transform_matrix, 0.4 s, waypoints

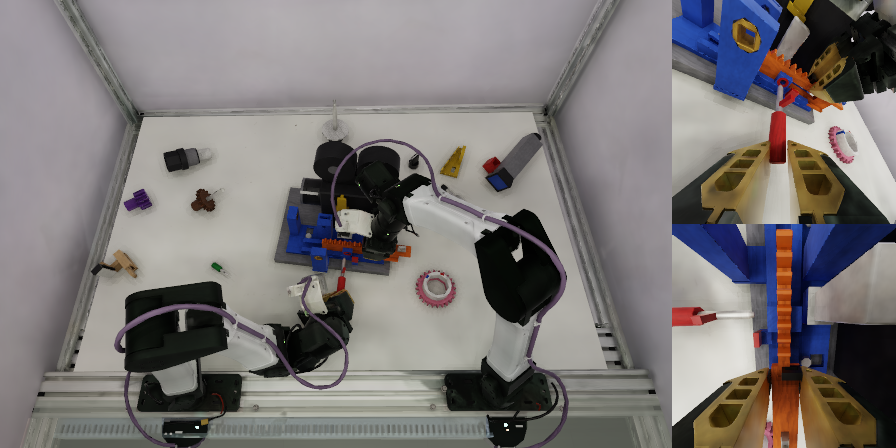R 298 -65 64, 7 24 -97, 99 -15 3, 25. L 189 5 46, 82 -38 -43, -8 -82 56, 16. Camera -159 -4 966, 49 2 -87, 0 -100 -2
right matrix: 0.142 0.988 0.067 0.298 0.958 -0.154 0.242 -0.065 0.249 0.030 -0.968 0.064; gripper: 0.025
left matrix: 0.567 -0.082 0.819 0.189 0.426 -0.822 -0.378 0.005 0.705 0.563 -0.431 0.046; gripper: 0.016

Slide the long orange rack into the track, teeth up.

right matrix: 0.151 0.986 0.074 0.300 0.958 -0.164 0.236 -0.055 0.245 0.036 -0.969 0.065; gripper: 0.000
left matrix: 0.568 -0.082 0.819 0.189 0.425 -0.823 -0.377 0.005 0.704 0.563 -0.433 0.046; gripper: 0.000
